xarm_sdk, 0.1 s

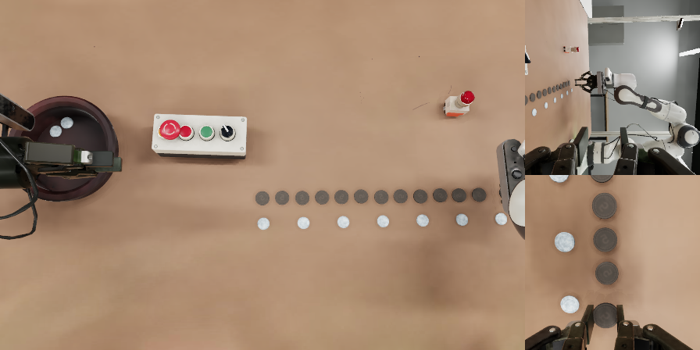R 402 -611 35, -1 0 -100, 100 3 -1, 28. L 400 97 260, 3 -100 0, -1 0 100, 38. Camera 267 -113 892, 18 -2 -98, 2 -100 2
right.set_servo_cartesian([401.7, -610.6, 35.1, -179.5, 0.0, 91.8])
right.set_gripper_position(272)
left.set_servo_cartesian([399.8, 96.7, 259.6, 90.1, -0.4, 1.7])
left.set_gripper_position(367)

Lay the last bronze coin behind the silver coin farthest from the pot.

right.set_servo_cartesian([402.9, -608.8, 26.1, -179.7, 0.0, 91.8])
right.set_gripper_position(0)
left.set_servo_cartesian([400.0, 96.9, 259.6, 90.1, -0.4, 1.8])
left.set_gripper_position(371)
